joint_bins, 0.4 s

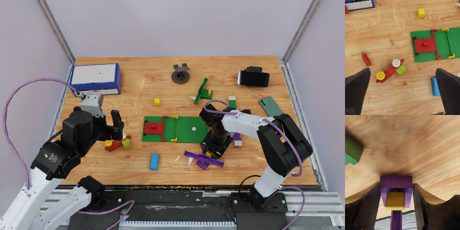R joints 34 95 51 -46 0 73, 189 -134 18, 0 0 -100, -62 -78 0, 44. L joints -31 34 51 -45 -17 -14, 206 233 257, 87 -18 -46, -16 -98 8, 90. Camera -196 -4 958, 52 2 -85, 1 -100 -2

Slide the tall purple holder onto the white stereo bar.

126 118 134 102 127 131 0 128 128 128 128 128 128 253
